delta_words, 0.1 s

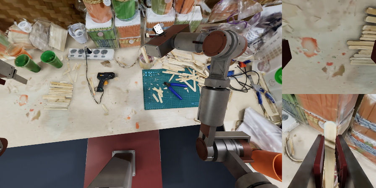R 51 440 376, -48 65 59, 78 0 63, 10. L -534 489 189, 1 100 -4, 100 0 4, 84. Camera 609, 3 96 27, 100 -3 0

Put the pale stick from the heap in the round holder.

R left 17 down 26 away 16 tipaway 1 cw 2 tipleft 1 close 10 L left 2 down 1
